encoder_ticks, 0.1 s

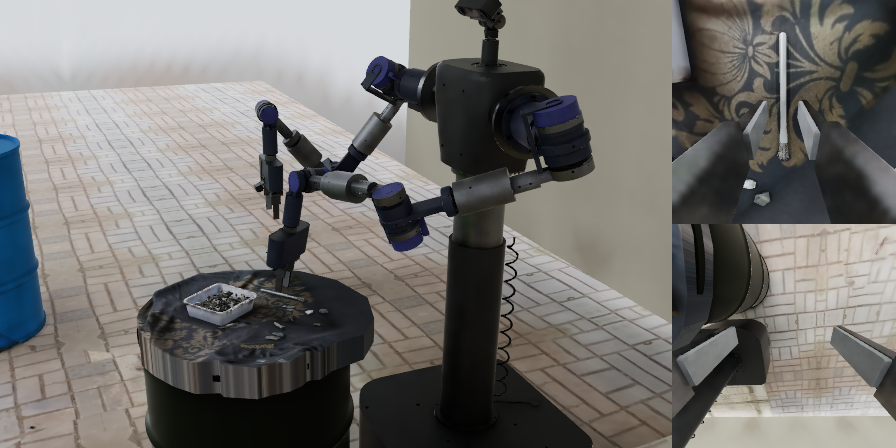R joints 118 -68 -66 -105 13 139 -4, 415 -480 124, -1 0 -100, -3 -100 0, 90. L joints 20 106 -5 -44 -65 73 -29, 489 -111 35, 11 -12 -99, -74 -67 0, 29. Camera 974 1681 889, -32 -88 -34, -94 34 0
3387,1270,1293,856,2196,3632,2005,90,2274,3250,1994,1544,1307,2876,1719,29

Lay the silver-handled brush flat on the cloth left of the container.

3387,1270,1293,856,2196,3632,2005,90,2276,3251,1995,1547,1306,2873,1720,28
